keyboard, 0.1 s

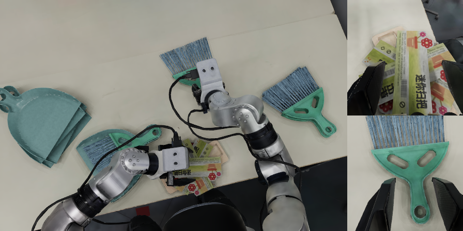R 76 885 333, -20 74 64, 96 0 29, 41. L 40 879 121, 82 58 3, 4 -2 -100, 63. Camera 937, 0 96 27, 100 0 0

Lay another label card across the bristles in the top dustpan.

-
